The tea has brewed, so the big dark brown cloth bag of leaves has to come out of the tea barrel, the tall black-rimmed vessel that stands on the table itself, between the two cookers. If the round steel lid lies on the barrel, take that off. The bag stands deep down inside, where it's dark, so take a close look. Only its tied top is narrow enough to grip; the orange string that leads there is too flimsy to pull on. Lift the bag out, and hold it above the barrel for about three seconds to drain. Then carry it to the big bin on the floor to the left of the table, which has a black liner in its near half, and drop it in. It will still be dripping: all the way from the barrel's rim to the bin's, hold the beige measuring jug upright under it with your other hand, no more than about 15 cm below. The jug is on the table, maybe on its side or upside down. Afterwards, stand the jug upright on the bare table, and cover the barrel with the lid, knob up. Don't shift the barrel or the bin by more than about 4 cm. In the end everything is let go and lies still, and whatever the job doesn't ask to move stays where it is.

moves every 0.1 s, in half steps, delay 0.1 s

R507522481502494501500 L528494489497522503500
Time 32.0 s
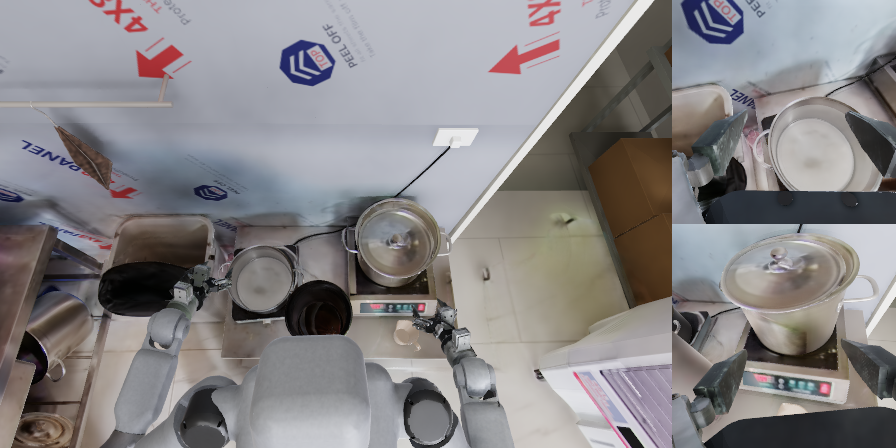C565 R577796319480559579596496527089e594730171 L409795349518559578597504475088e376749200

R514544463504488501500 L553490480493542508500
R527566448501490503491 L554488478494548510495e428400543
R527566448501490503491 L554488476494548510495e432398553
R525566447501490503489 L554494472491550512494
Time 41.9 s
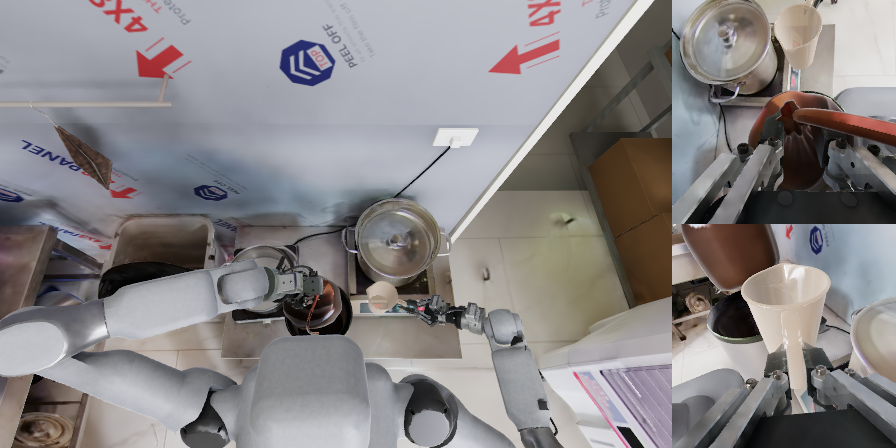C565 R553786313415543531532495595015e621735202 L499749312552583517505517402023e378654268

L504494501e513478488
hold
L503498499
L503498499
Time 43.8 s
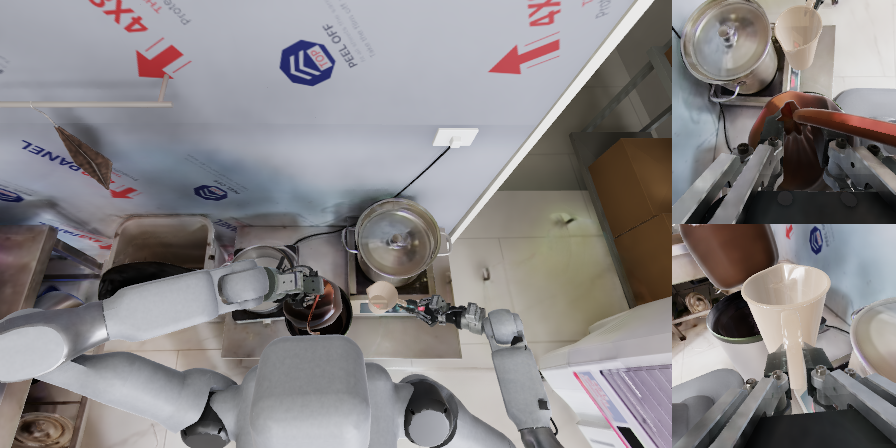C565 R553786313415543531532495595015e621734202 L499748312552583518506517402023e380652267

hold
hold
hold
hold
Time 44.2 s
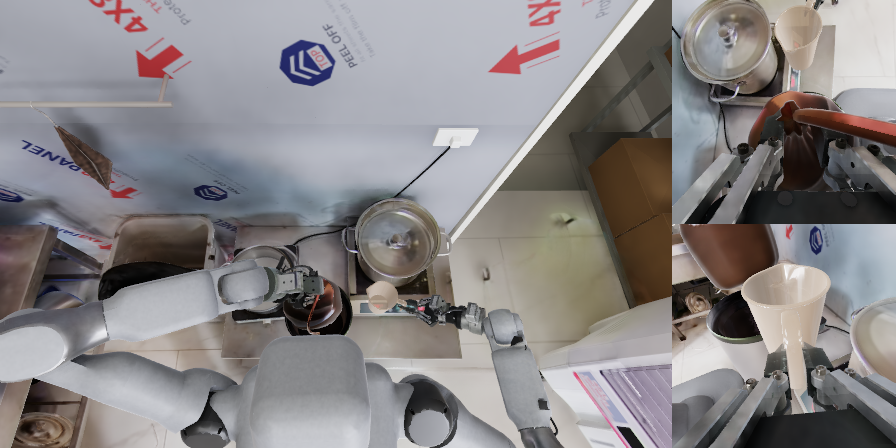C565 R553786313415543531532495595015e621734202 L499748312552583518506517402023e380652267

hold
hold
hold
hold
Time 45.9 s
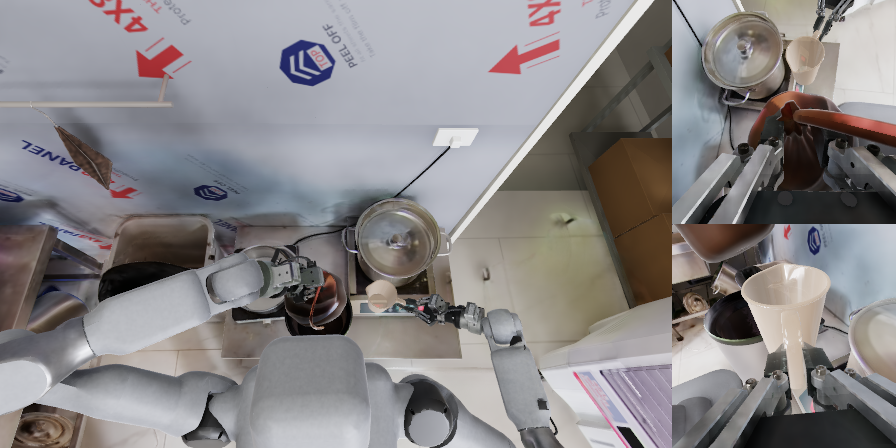C565 R552786314416543532533494594015e622735203 L500729313555581522516516403023e380648256

R395498487499492502490 L498428521503488497490
R385496488501492503490 L498464510e524472460
R383494487501492503490 L500488504e530468460
R384496485499492502490 L494502504
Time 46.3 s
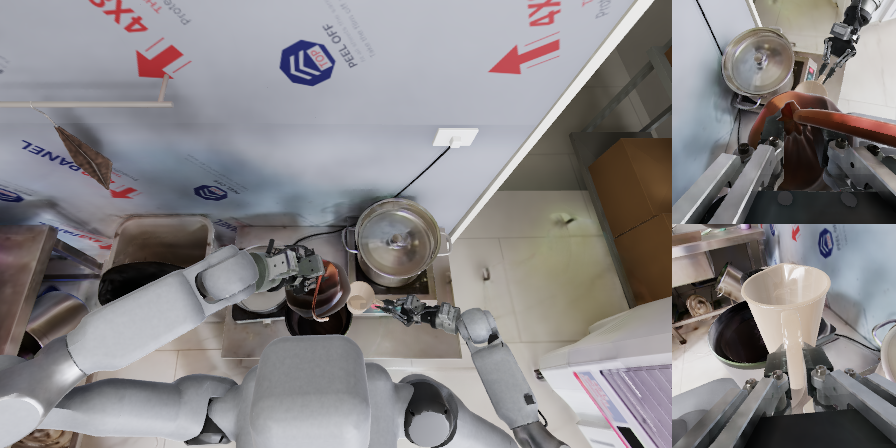C565 R533786313415542530531494595015e623735206 L501716316555579527523517404023e383642246

R384494485501492503490 L495504502
R396492486501492503490 L497502501e529476470
R410492484499492502490e511516554 Le539468461
R427494489e506518545 L494502504
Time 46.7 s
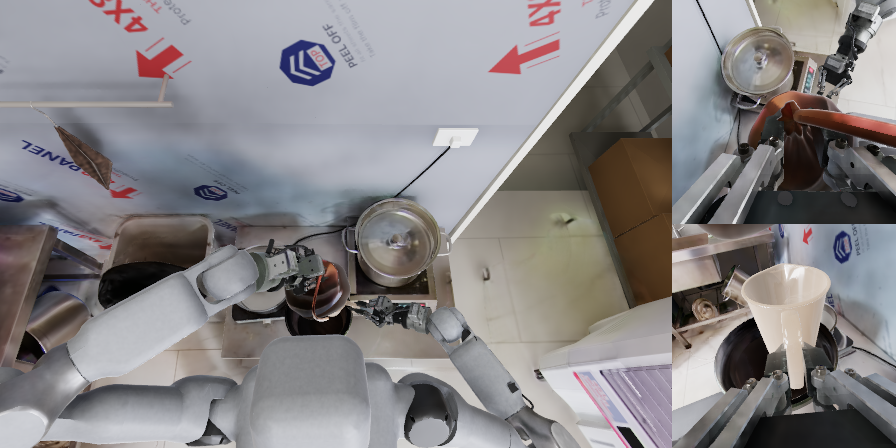C565 R512786311413542527528495596015e625738215 L501717316555579527523517404023e387639242

R440494490
R442494499502496501490 L478500507500496500490e522486459
R441494509 L454500512500492500490e518488443
R425492516501494503490 L427500521502488501490
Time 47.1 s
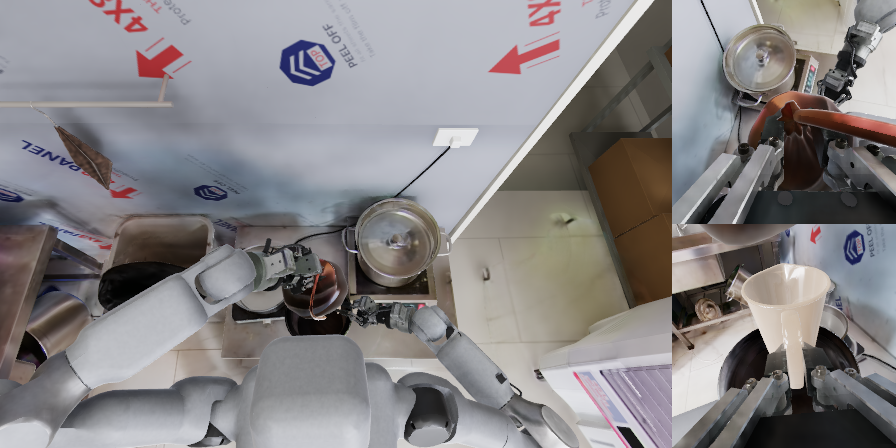C565 R501786311413543526526495596015e625744224 L498717317554579528525517405023e389637237

R411490519501494503490 L416500523500486500490
R397488527503494503490 L403500524500482500490e486520437
R386488529503494503490 L395498528501482498490e495518429
R381488529502494505490 L387496531501480498490
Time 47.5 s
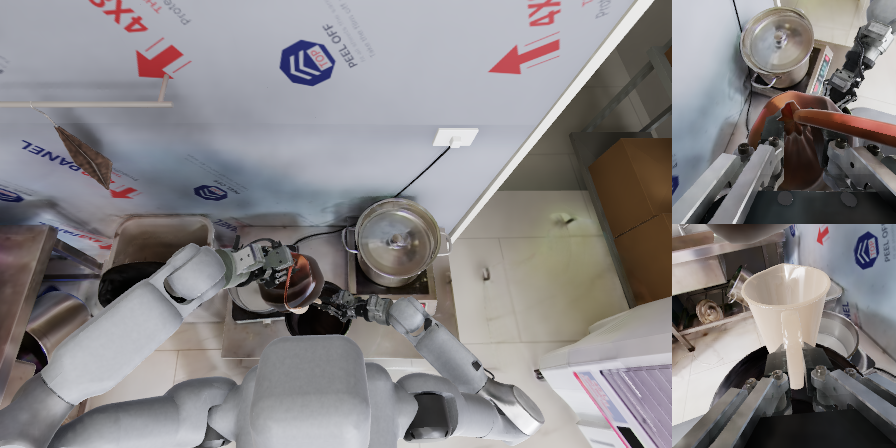C565 R484787315413543523523495597015e616761235 L480717322550580534534517408022e385642228

R382486527502492505490 L387494531501480498490
R384490528501492503490e418562597 L388492529501480498490e508510447
R384490528501494503490e417548599 L390492530501480498490e522496448
R385492526502494501490 L383494532502480501490
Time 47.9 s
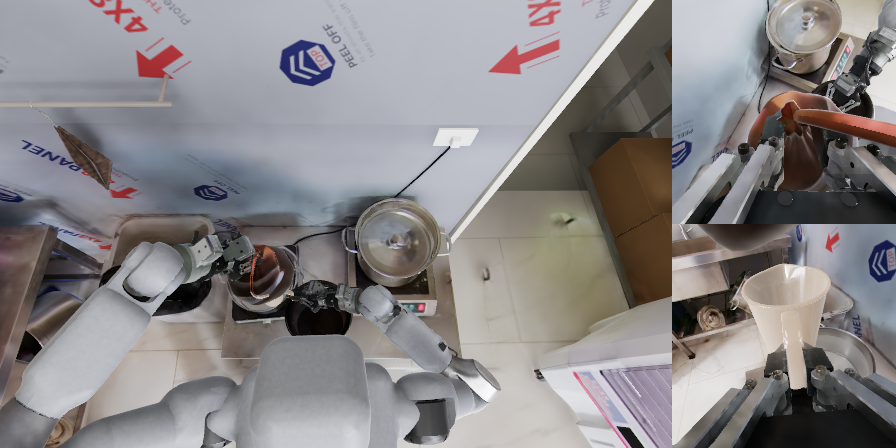C565 R462786321411542520520495598015e599776252 L457718329546580540546517413022e382647218

R385492526502492501490 L383492530503480499490
R384492528502492501490 L386490529501482498490e523490473
R384494528502494501490 L387490527501482498490e531478482
R385494526502494501490 L380494528502480501490
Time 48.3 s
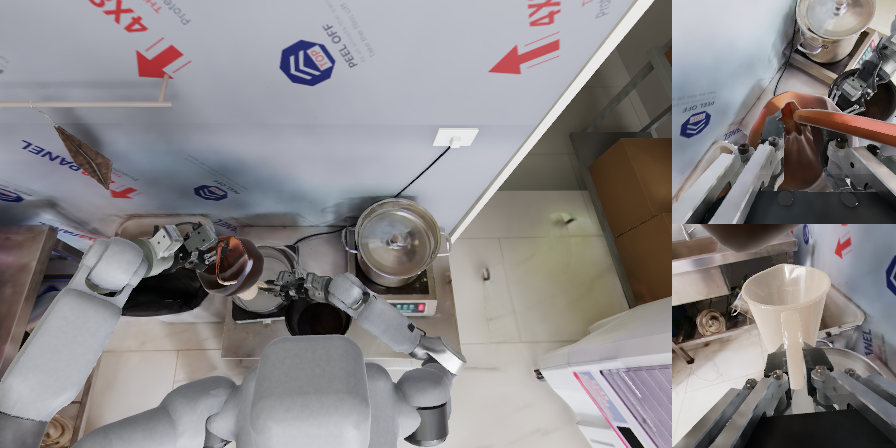C565 R440786327411542517516495599015e581783268 L435717335540580545557517419022e383648214

R386494524500492500490e416490583 L380494527500482500490
R387494527500494500490e419480587 L383490525500482500490
R388496529503494499490 L382490527502482501490
R387496525502492501490 L383492525502484501490
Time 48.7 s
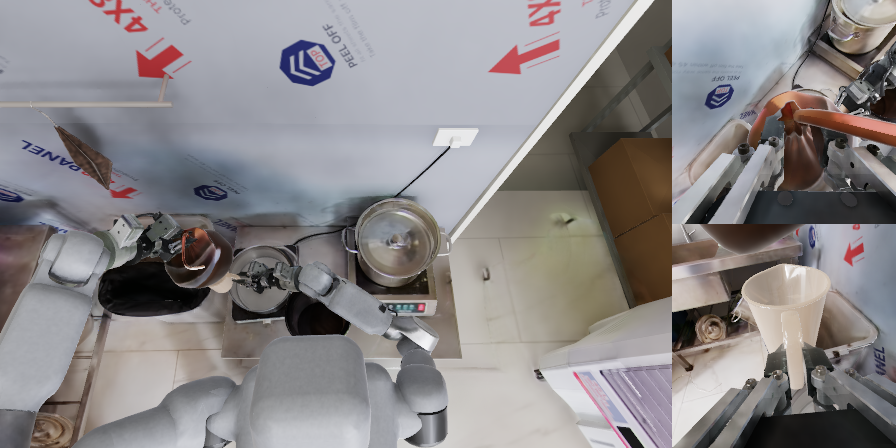C565 R418786333410541514513495599015e563782283 L412718342534580549566517427022e383647215

R387496527502492501490 L382492523502484501490
R396498526e424456569 L389492521500484500490
R404496521501496498490e440440578 L398492519500484500490e502492518
R419500522503494497490 L410490517502486501490
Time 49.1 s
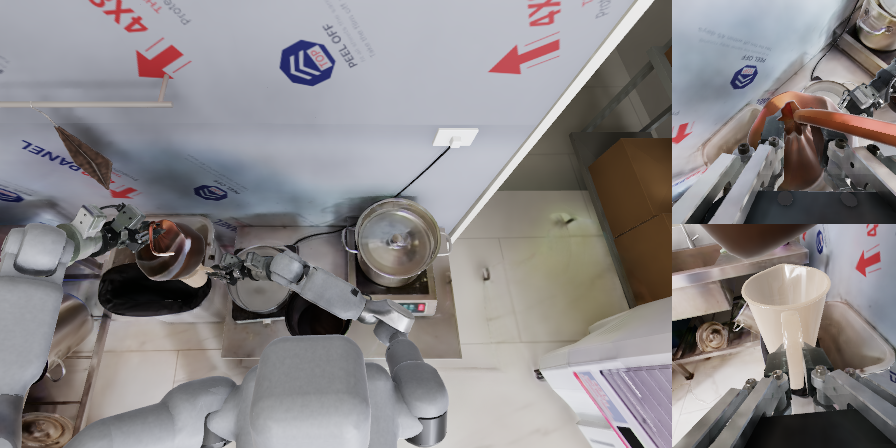C565 R396785338409540510510496599015e547775295 L390718348528580552574517435022e381648219

R424498520505494498490 L417490511502488501490
R461506517507496494490e493378602 L417496515502494501490
R493512512510496491490e498434549 L411502519499496502490
R501508503 L394504525
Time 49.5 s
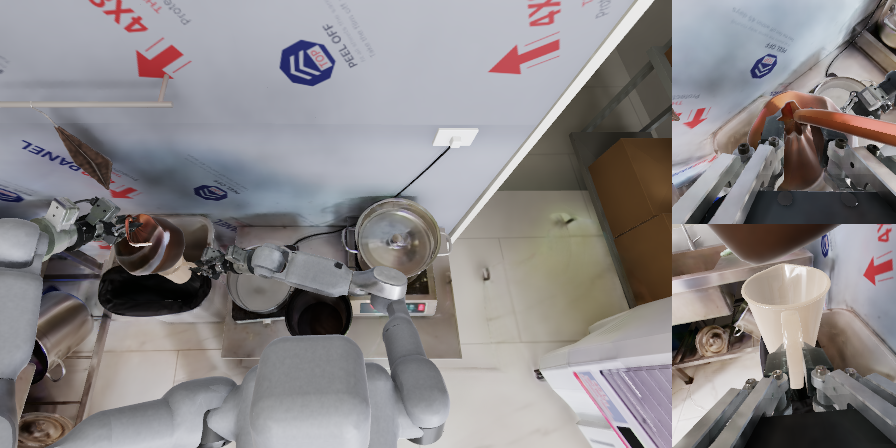C565 R385784341409540508507496600015e543756313 L374719353525581554578516440022e378649225

L379502530500496504490
R520498497503502499490 L369508533500494504490
R541498494e546490509 L376512533499494504490
R571500482500504500490e578494504 L395542528499496504490
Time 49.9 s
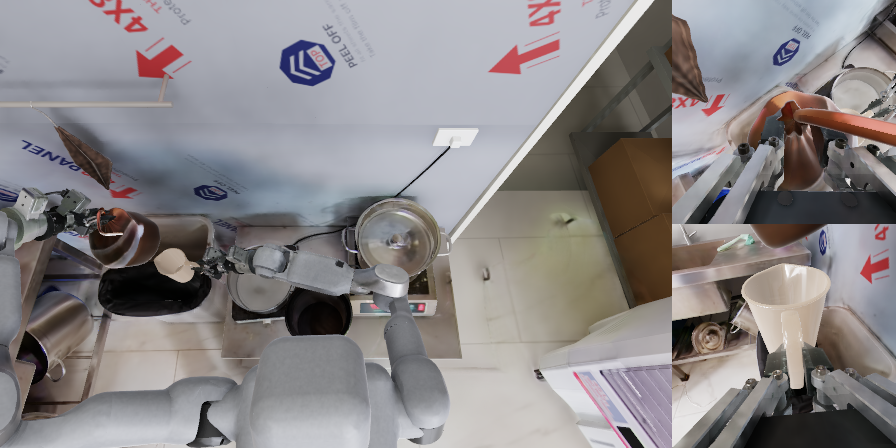C565 R387785341409541509508495600015e546754315 L352724360523582553580516442022e372654238

R595500481503506499490 L413570520500498506490e469548546
R604498476501504498490 L453596505e469550518
R601500472500504500490 L484604502
R599496476500506500490 L505610498
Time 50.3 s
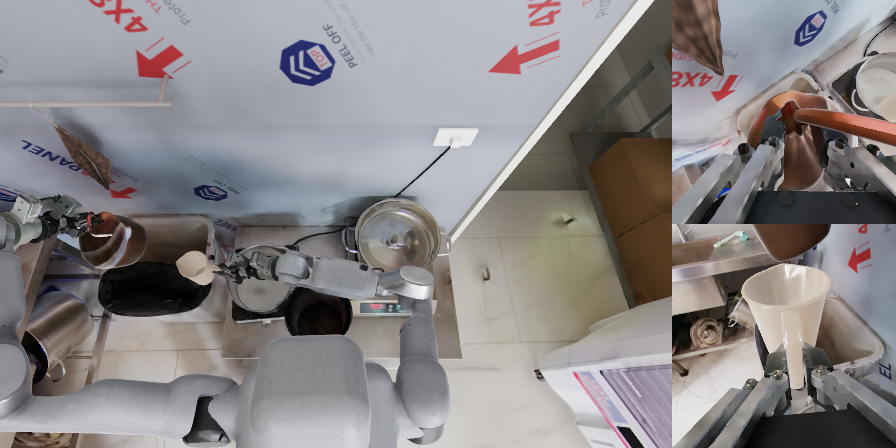C565 R406786339410542514512494599015e564754313 L337742364519582554582517445022e366665247

R602498475500506500490 L507616494
R601496477500506500490 L507616494
R601496477500506500490 L506614496497504501490
R592496478500506500490 L507612498
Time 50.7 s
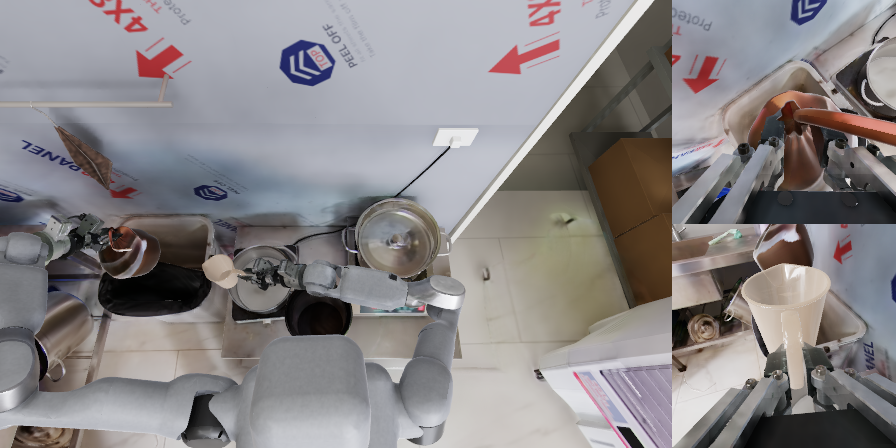C565 R427786335411543518518494598015e584754306 L337768364519582553582517445022e361675249

R584496481 L505612498e485554522
R569496484500504500490 L503598499e489548524
R556496487 L506582502
R537496487 L505552508
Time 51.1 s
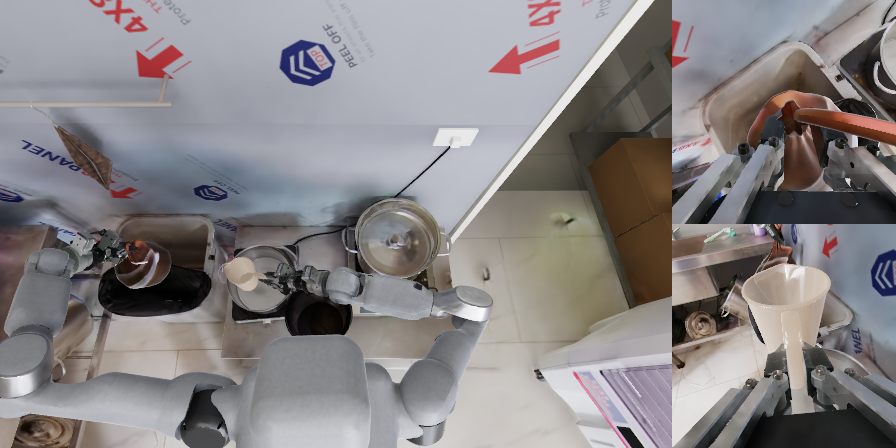C565 R443786333412543522521495598015e599750298 L337793363519583553582516445022e358686253

R524498492500502500490 L507534505
R510498495 L506510507499504502540
R502496494e505490504 L509490510501506503540
R500496496e502490507 L508484512501506503534
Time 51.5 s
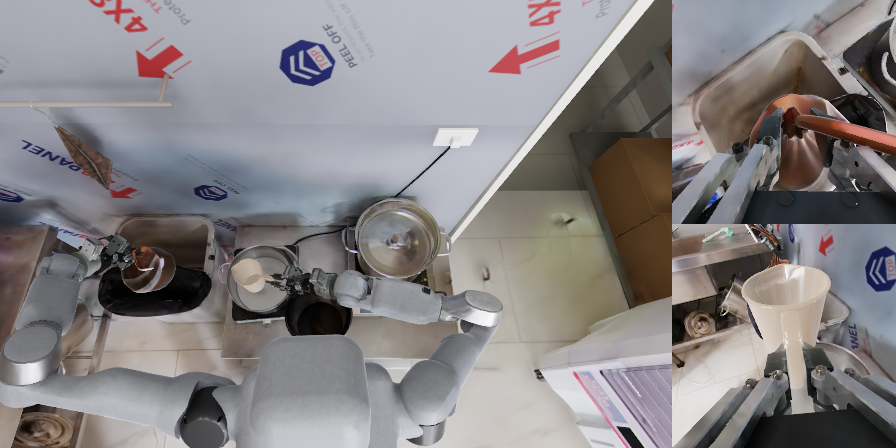C565 R447786332413543523523495597015e603749295 L336801362518583552582516445036e358689257

R499498497 L508488507500506500516
R497498497 L507490505500506500505
R497498497 L507490503
L506494502
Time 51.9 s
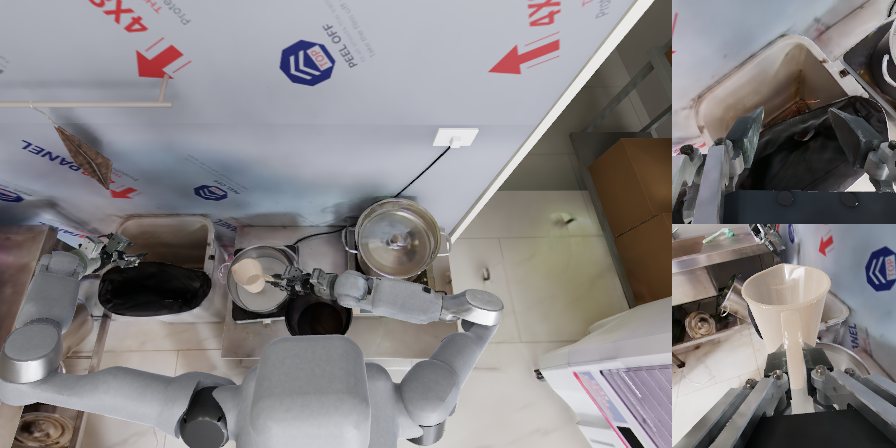C565 R448786332413543523523495597015e603748295 L337800363519583552581517444061e359688258

L506496502
L504498501
hold
hold
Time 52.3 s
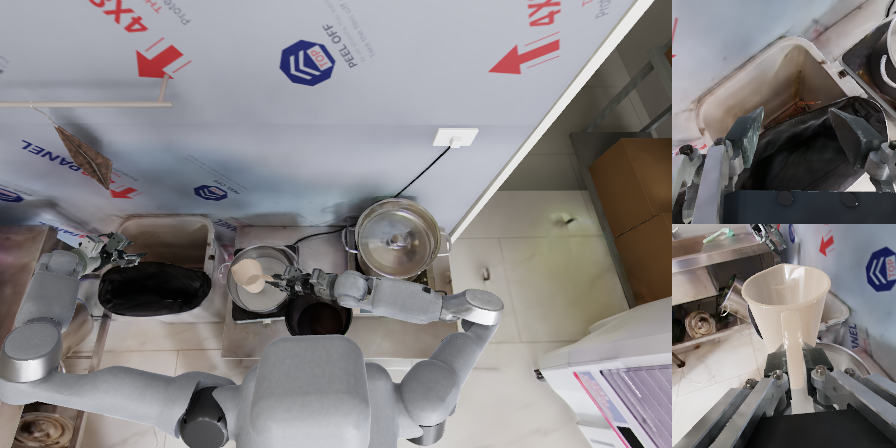C565 R447785331413543523523495597015e605747294 L337799364519583552580517443062e359687257

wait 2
R550498487500504500490 L553496501500504500500
R600500474500510500490 L606492503499508497500
R629508466499514497490 L643486506500512494500
R627508461499514497490 L642488504500512496500
R625506460498512499490e586438379 L642488504500512496500
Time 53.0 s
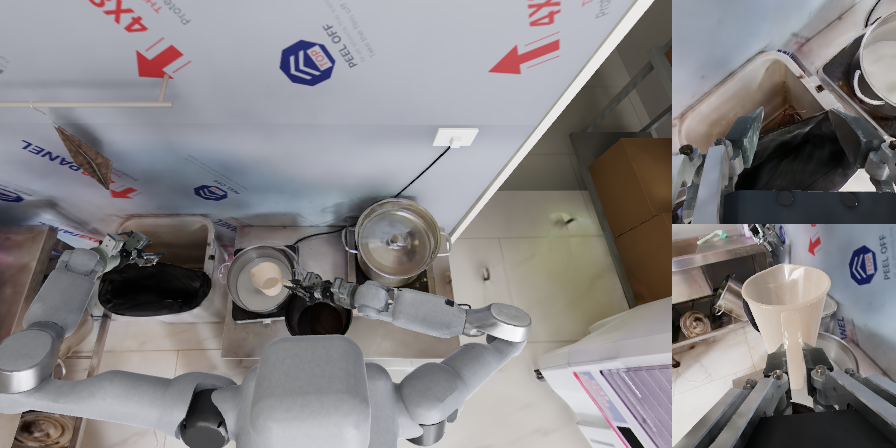C565 R466784327414542529529494595015e618739281 L357798364523583551578516439062e359684254

R627508461496512499490e574426374 L642486505500512496500e499496491
R630508464496514499490 L640488503500512496500e499500497
R630508464499514497490 L643484506500512494500
R630512464497514497490 L642486505500512496500
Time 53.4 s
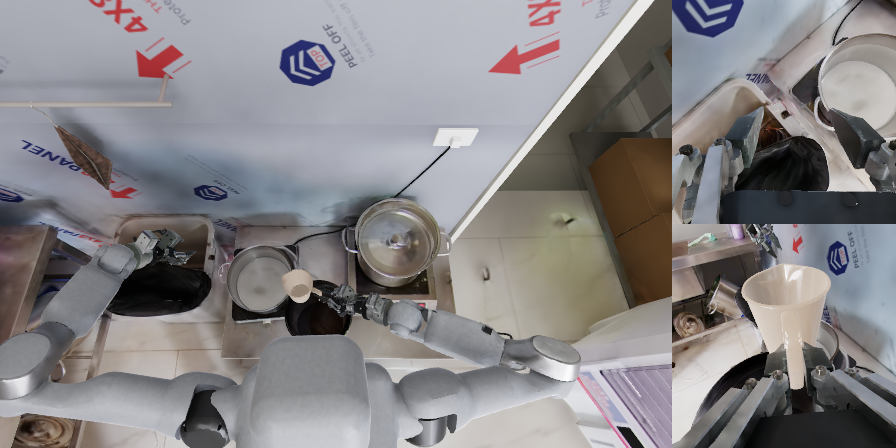C565 R490784320416541536537494593015e632723258 L384796365528583548574513434062e359682254

R629514460495514496490 L640488505499512497500
R629514460497514497490 L639490500500512496500
R629514460497514497490 L639490500500512496500e512492541
R631516461496514494490 L638492498497512497505
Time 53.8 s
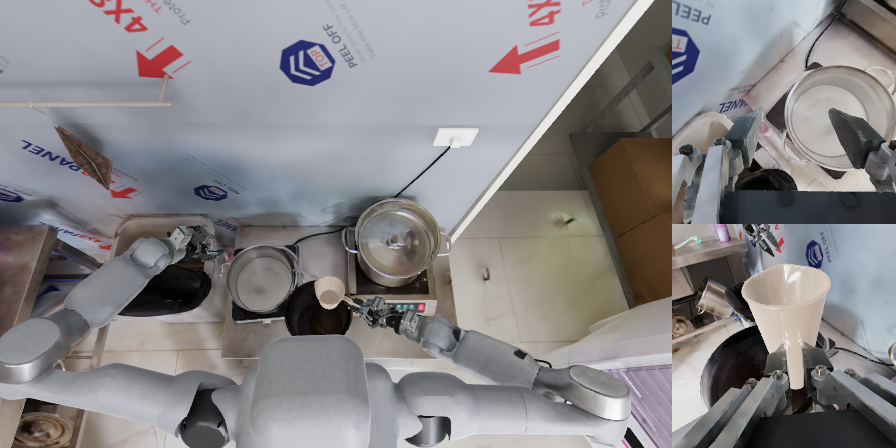C565 R515783313420540544545494589015e635698241 L411793366534582546569511429062e362678261

R634516464496514494490e473384470 L639490500500512496505
R634516464495514496490e470398484 L637490501500512496500
R635520460496514494490 L636492497497512497500
R629538460496516494490 L635490501499512497500
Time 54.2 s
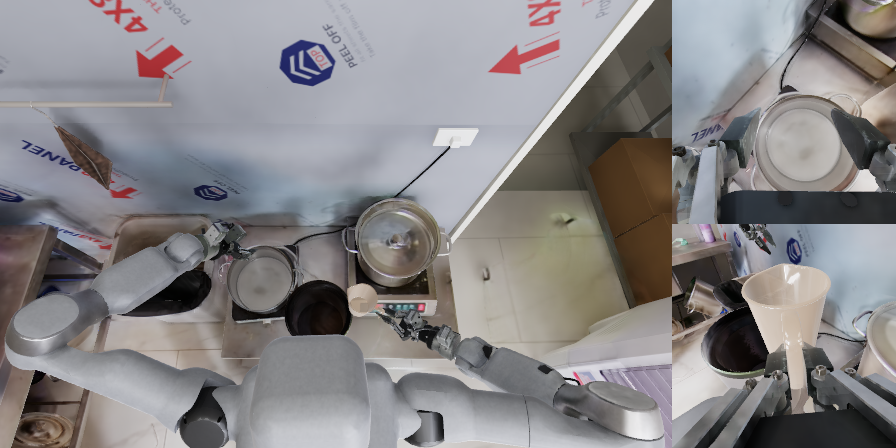C565 R539783307424540551553494584015e631678234 L439791366539582542564508424066e368676273

R622556457495518496490 L635490501500512496500e540500569
R592588463497518497490 L635492501500512496500e544504570
R562614468495516496490 L635490501499510497500
R526618478497514501490 L635488501499510497500
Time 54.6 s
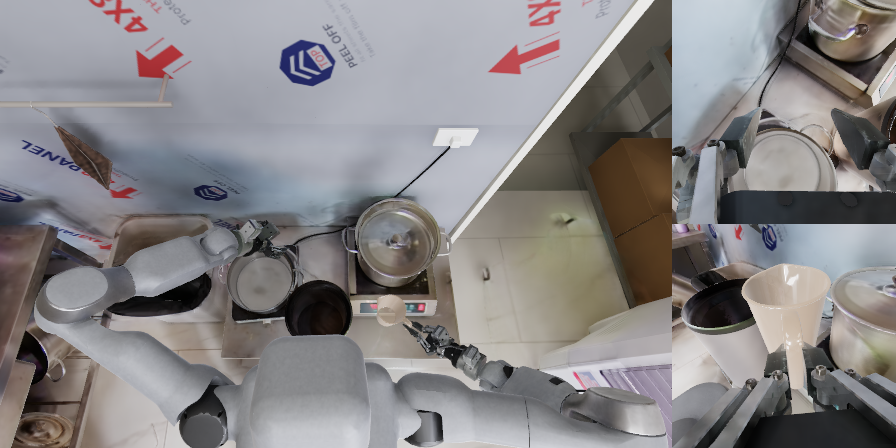C565 R560796300431543559563494578015e631679232 L466789367544581538559506419066e377674288

R512620485499512502490e525620497 L634488503500512496500
R505622487499512502490 L631490506501512496500
R504626489500512500490 L630488507501510496500
R502642488501514498490e485652423 L632490508500510496505
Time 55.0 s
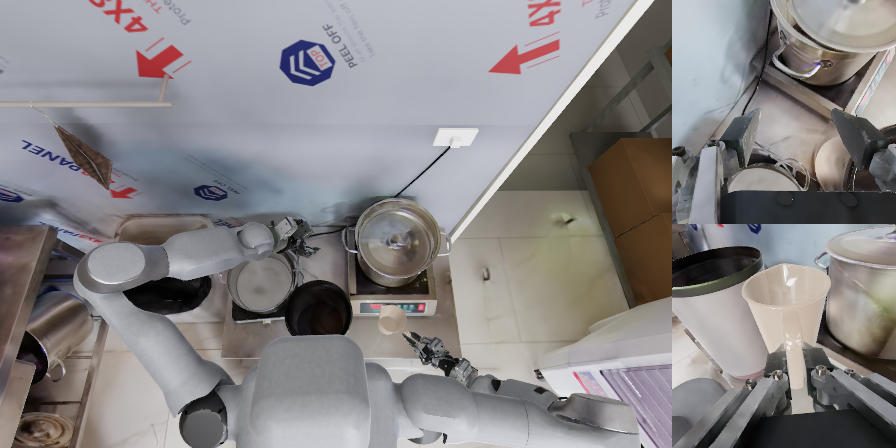C565 R562817296436543564569495572015e634699229 L493787367549580534553504415066e392674303

R501662485501514498490e455686362 L631494510501510496505e576526559
R492684486502516501490e421718328 L625504514501508498500e576534557
R474696490502518507490e392740336 L625510514500508496500
R458682499501518509490e379726376 L621516521501506496500
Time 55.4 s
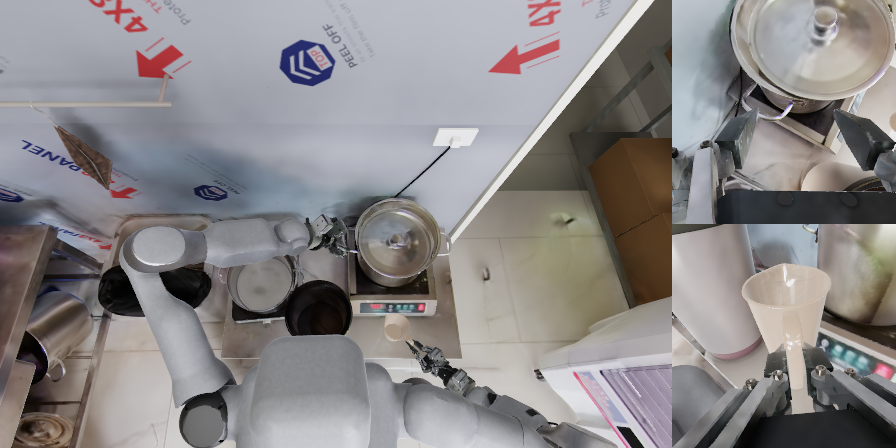C565 R568838291442545568573492568015e629719213 L520788367553579530546502411070e408679315

R466648506502518507490e383678425 L615522523503504497500
R495598509503514503490 L607524522503504497500e572564536
R510576502500510500490 L595526520501504496500e559572529
R506560496498508499490e432560476 L578522520
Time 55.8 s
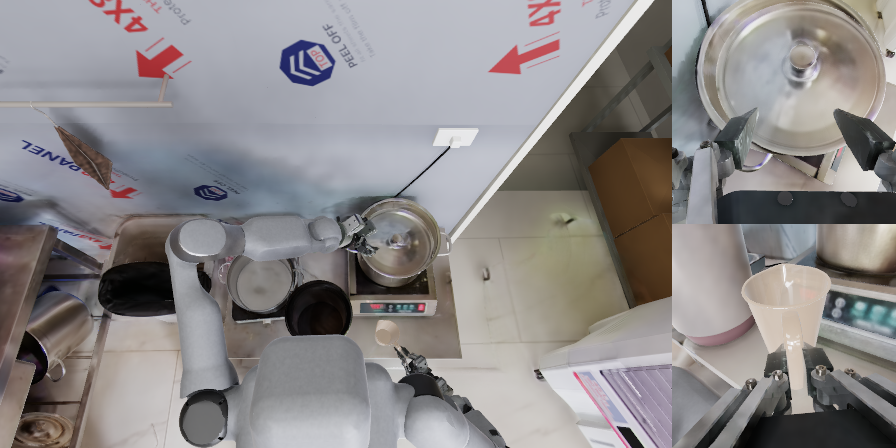C565 R563864291447542573579494561015e610750197 L543793370556578528542502409070e425688323

R500548494e429554468 L564516516501502498500
R509534499500508500490 L542508514
R512524502501506498490 L526506510e509540505
R506516500e459524484 L512502507e492538503
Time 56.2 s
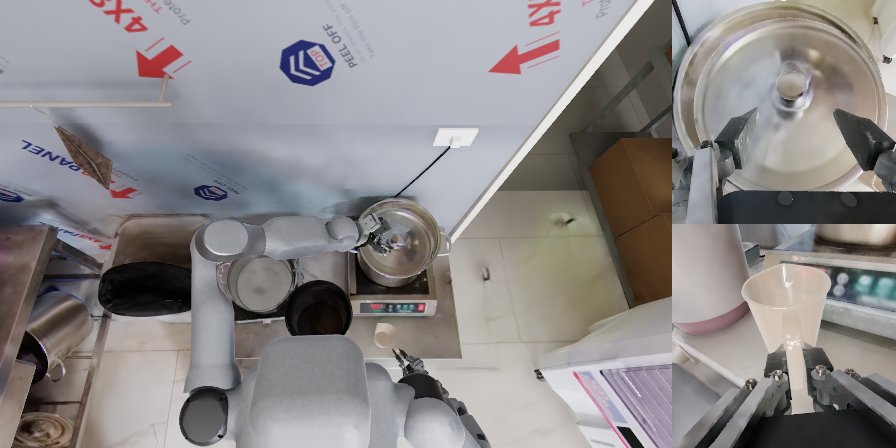C565 R563872290449543574581494559015e599759194 L555796372557577527541502409070e434695326

R503512499e450524479 L507498503
R509506504500506500530 L500496506
R507502503500504500530 L498496506
R503502499499502502526 L498498506
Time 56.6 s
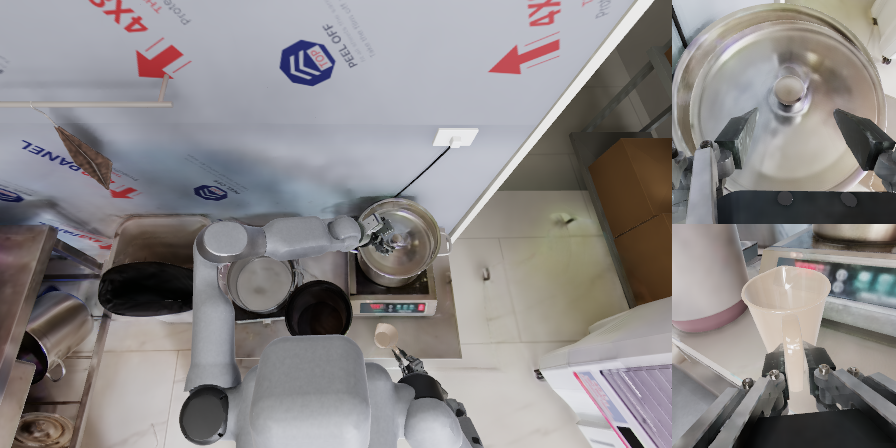C565 R563874290449543575581494558026e594762192 L556796372557577527541502409070e433699326

R501504498499502502510 L499498504
R501504496
hold
hold
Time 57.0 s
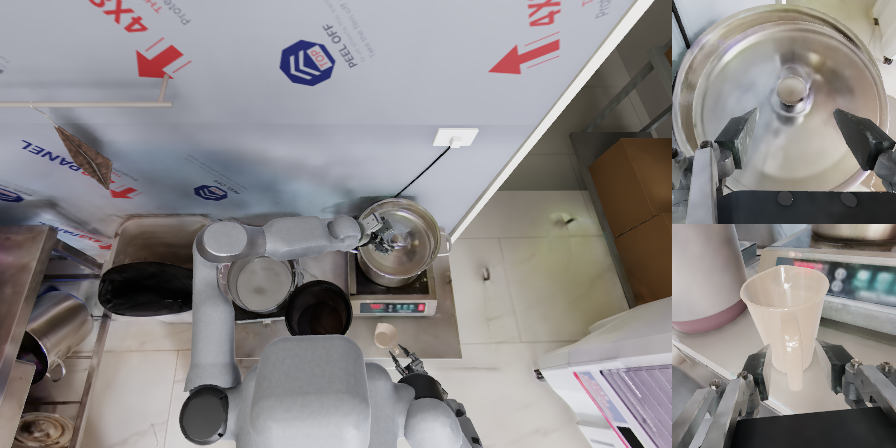C565 R563874290450542575582495557044e594762191 L556796373557577528541502409070e434700326

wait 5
R518470477 L524526511
R533438453 L547552522
R540422440e502428434 L545556517
R534416447e489428434 L526544516e513582499
R526414471 L517528511
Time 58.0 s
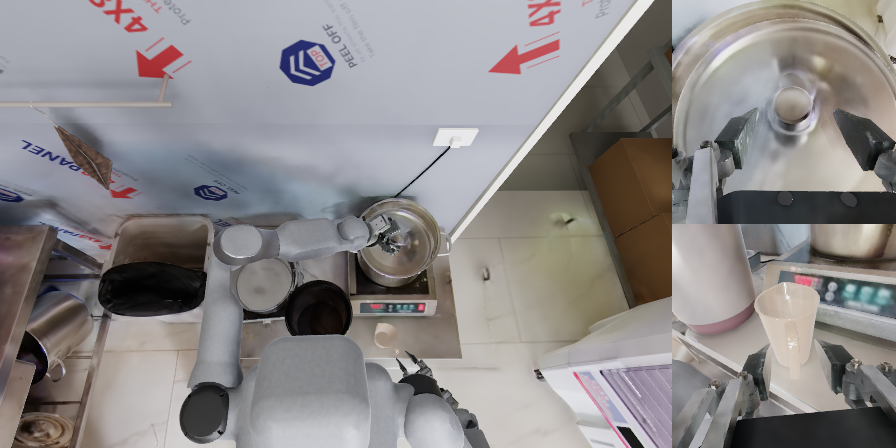C565 R569862282449542575581495558044e595752184 L563804376557577528540504409070e440708327

R513416484 L515518501
R503426493 L507508498499500497460
R502440494e483458468 L503502499499502497460
R500458496e473480470 L497482492500502500460
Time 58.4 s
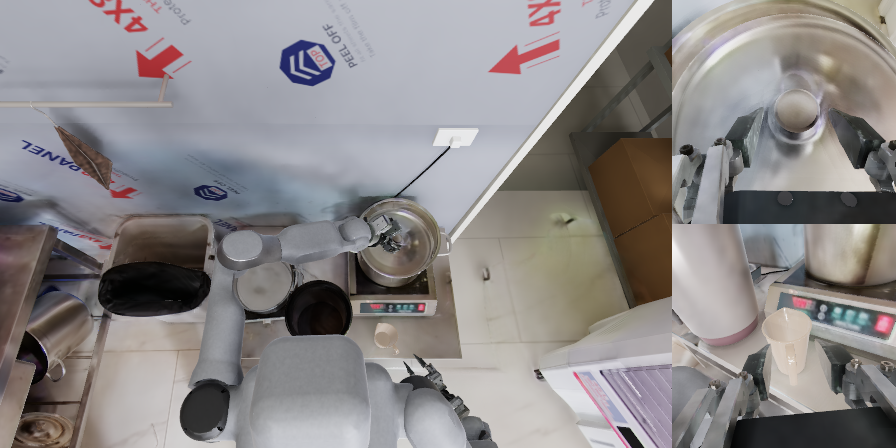C565 R572847278450542575582495557044e596740176 L565808377557577528541502409052e440717326

R504470500 L491462490500500500460
R503486499 L494456489501500498463
R498496499 L497460492501500498463e490454503
Re479508492 L503474493501502498463e501462503
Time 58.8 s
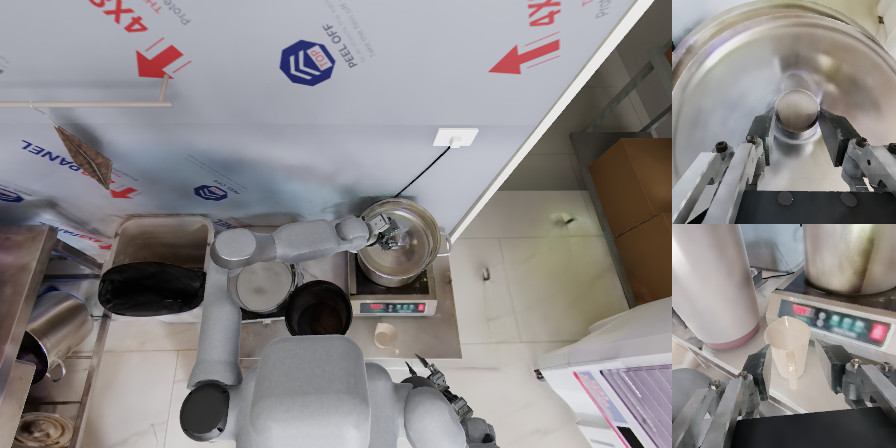C565 R572842278450542576582494557044e593737172 L562803376557578527541502409039e437715327

Re479508492 L504484501
R502498505 L503494499
R500498506 L505494498
R499498504 L504492500
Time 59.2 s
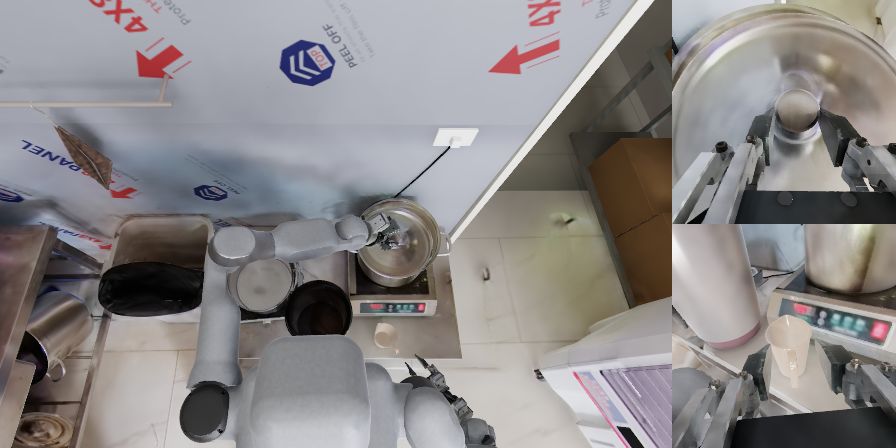C565 R572842278450543575582495557044e591738171 L562801375557577528541502409039e437711327

L504494501
L502496501
hold
hold
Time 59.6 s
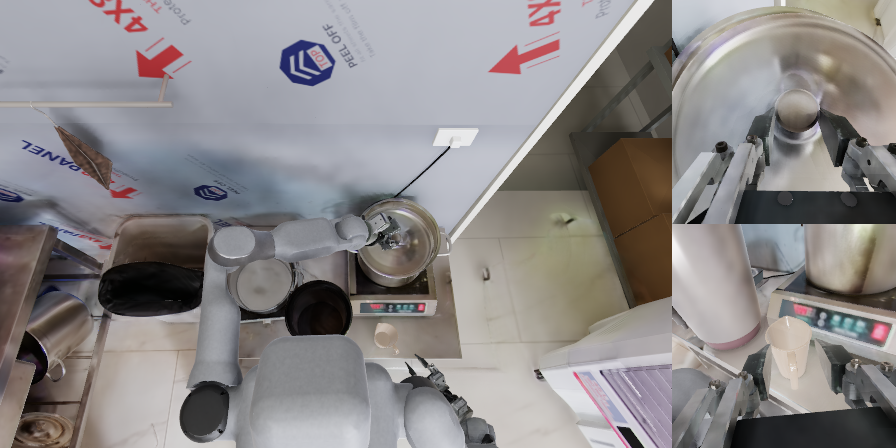C565 R572842278450542575582495557044e591738172 L562801375557577528541503409039e435710327

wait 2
L470490471
L439480442
L424484424
L431490413498506499490
L430500411497508501490e426466480
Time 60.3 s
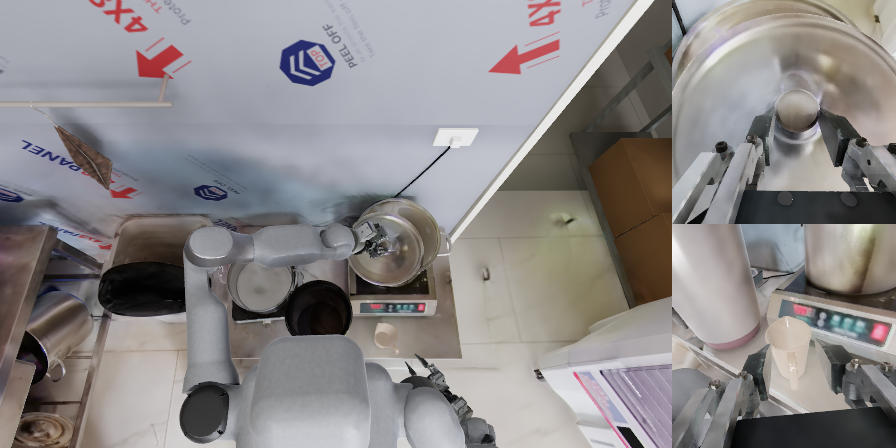C565 R572842278450542575582495557044e591738171 L550798365558577528541503409039e422707325

L423504417499508502490e430464477
L422504418499508502490
L421506420499506502490
L422504418499506502490
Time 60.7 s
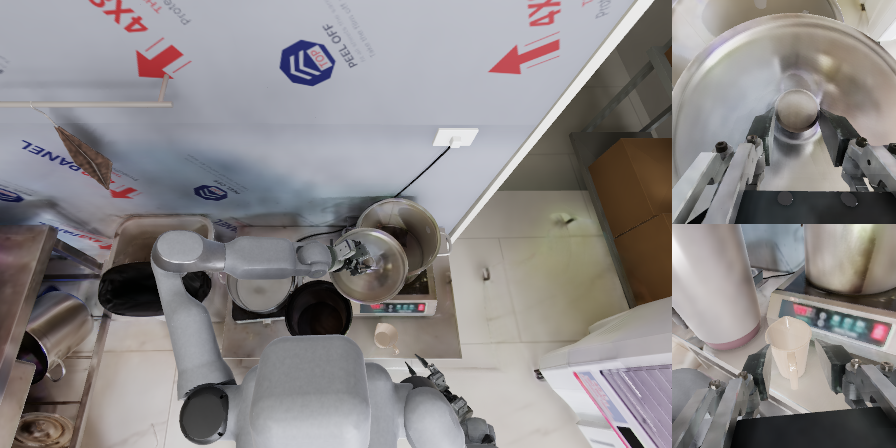C565 R572842278450542575582495557044e591738171 L535798350558577525536502407039e407701319

L422504418499506502490
L422504418499506502490e433476457
L424504419500506500490e433476451
L422504418499506502490
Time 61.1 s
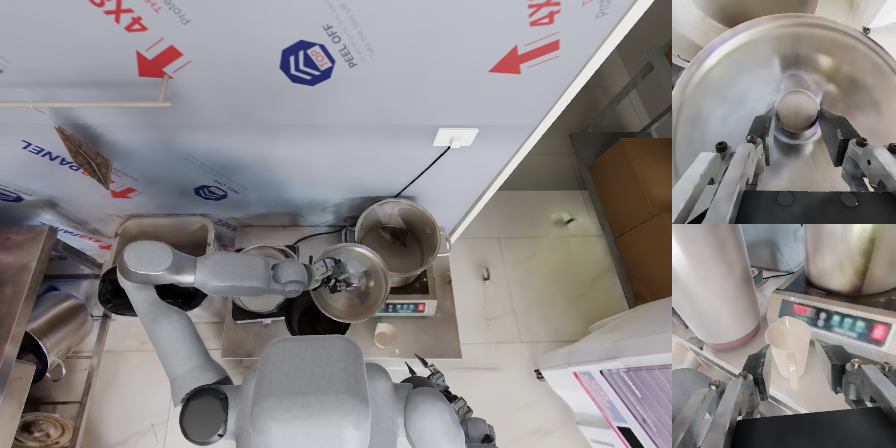C565 R572842278450542575582495557044e591738171 L519798335559577523533503406039e392698310

L421504416497506501490
L430504421497506501490
L435504430497504501490
L451514444
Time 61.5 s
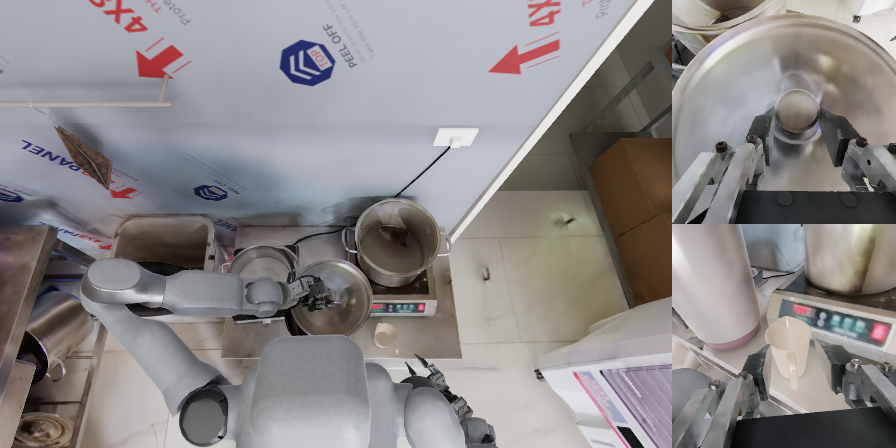C565 R572842278450542575582495557044e591738171 L503798320559578521529503404039e378695298

L460524454498502499490
L474532466
L482536476
L491528486
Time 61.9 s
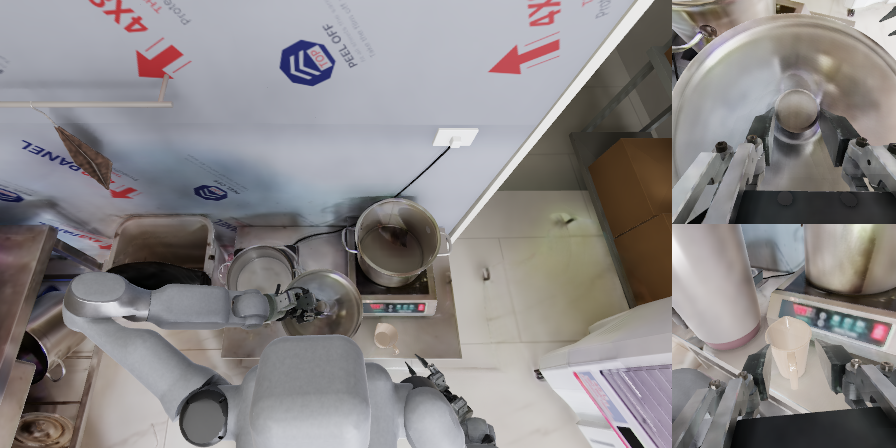C565 R572842278450542575582495557044e591738171 L497802312560577520527503404039e372696291

L490524492
L493516495
L493512495
L496508499499500502524
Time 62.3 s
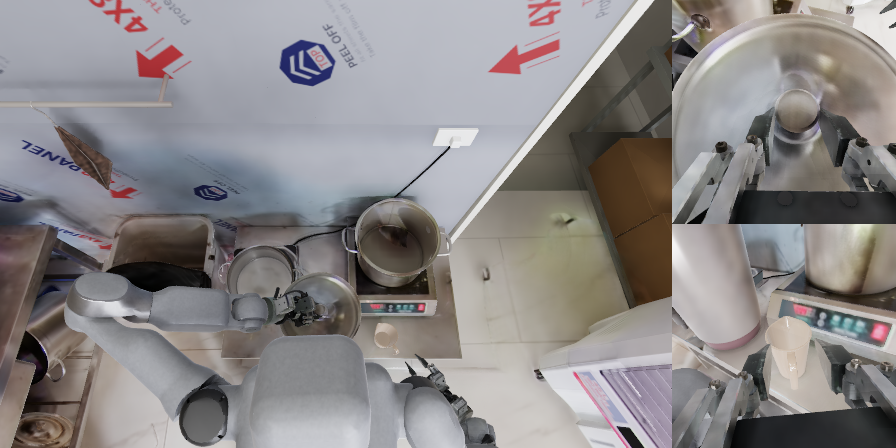C565 R572842278450542575582495557044e591738171 L495806311560578519527503404039e372698291

L496506499499500502524
L497506497499500502522
L497506497499500502509
L496506499
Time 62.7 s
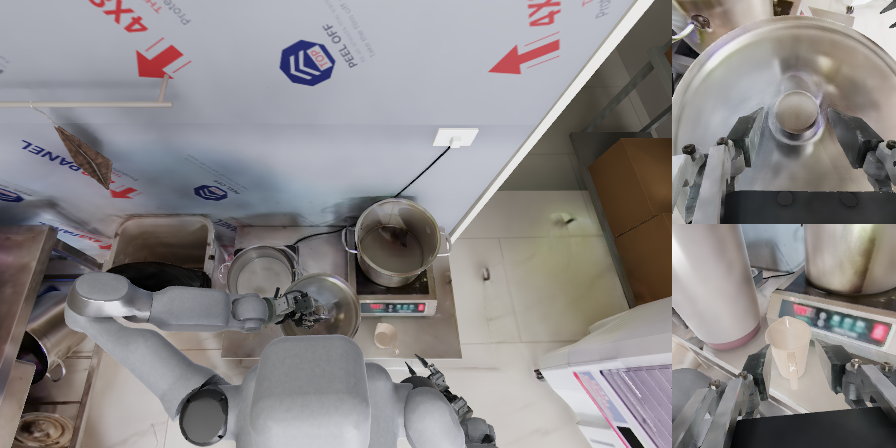C565 R572842278450542575582495557044e591738171 L495806311560578520527503404061e372698292

L497506497
L497504497
hold
hold
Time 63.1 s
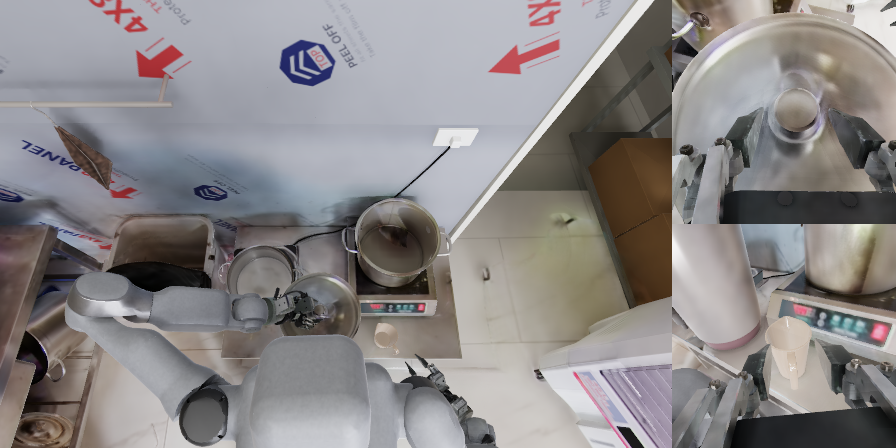C565 R572842278450542575582495557044e591738171 L495806311560578519527503404061e371698290

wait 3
L478464496
L454428491
L441414503
L435422513
L443442521
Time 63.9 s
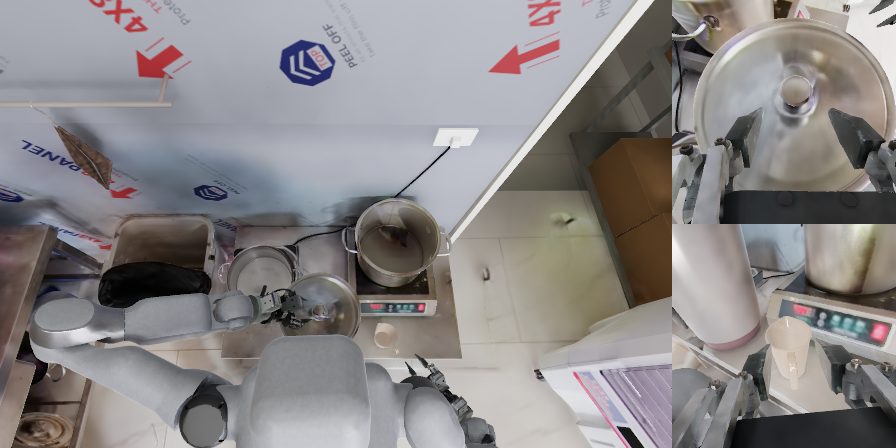C565 R572842278450542575582495557044e591738171 L485795310559579518527502404061e363693273

L458458520
L472474513
L480482512
L491490507
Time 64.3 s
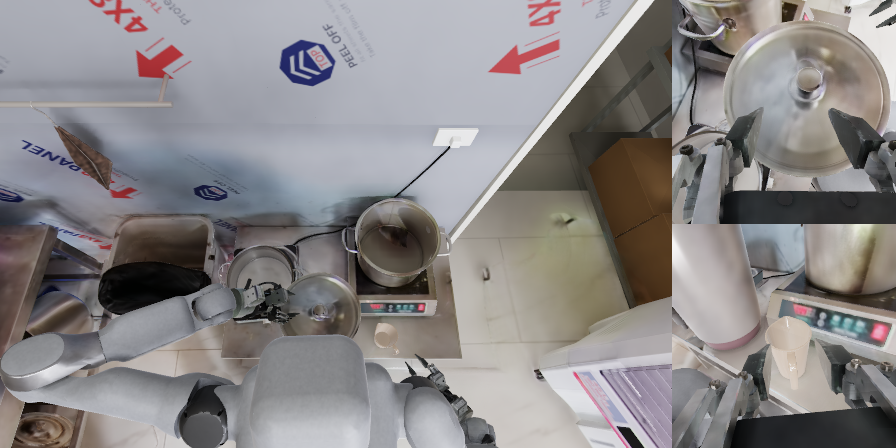C565 R572842278450542575582495557044e591738171 L477787312559578519527503404061e357694257

L496494505
hold
Le502490501
Le503490503
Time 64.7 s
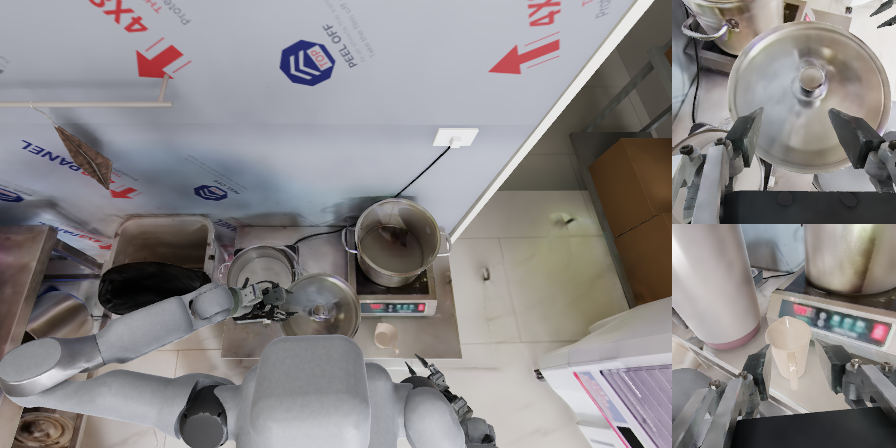C565 R572842278450542575582495557044e591738171 L476786313559578519527503404061e357694255

hold
hold
hold
hold
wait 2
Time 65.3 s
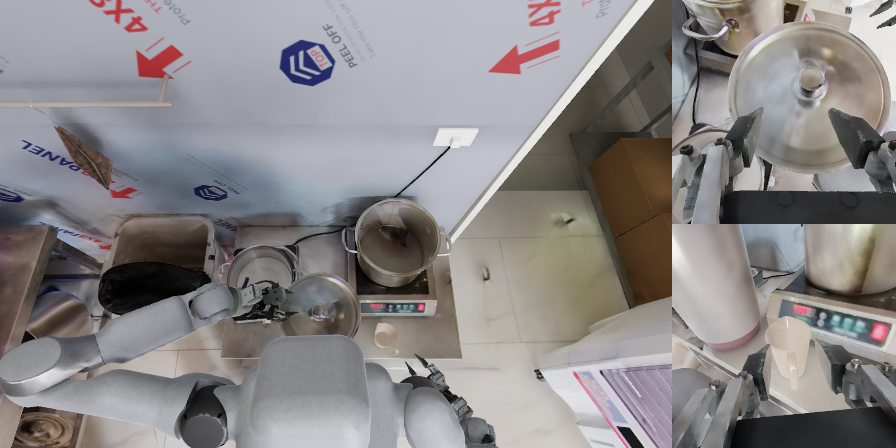C565 R572842278450542575582495557044e591738171 L476786313559578519527503404061e357693255

hold
hold
hold
hold
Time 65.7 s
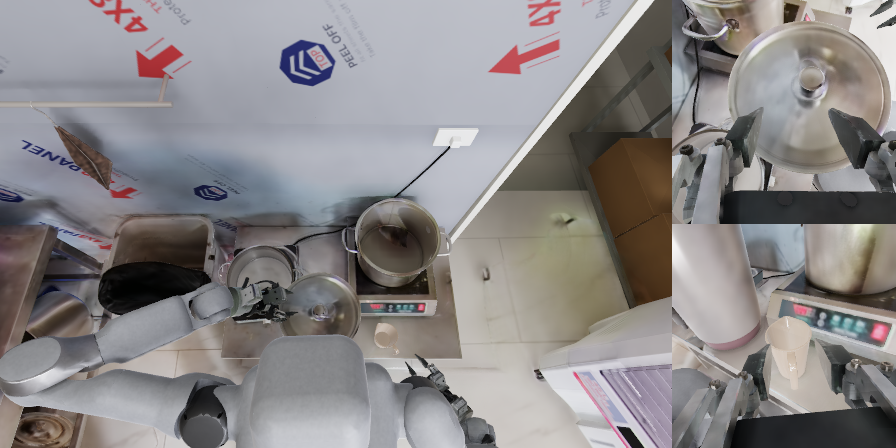C565 R572842278450542575582495557044e591738171 L476786313559578519527503404061e357693256

hold
hold
hold
